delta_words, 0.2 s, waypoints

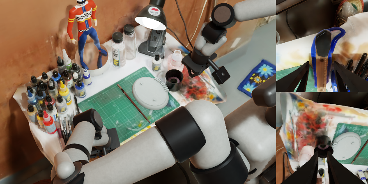R 181 970 770, -10 99 9, -72 0 -70, 15. L -115 1086 545, -4 99 14, -96 0 -27, 44. Camera 1105, 0 81 58, 100 0 0

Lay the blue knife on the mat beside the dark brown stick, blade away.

R right 3 up 2 away 1 tipaway 0 open 1 L right 0 tipaway 0 close 10
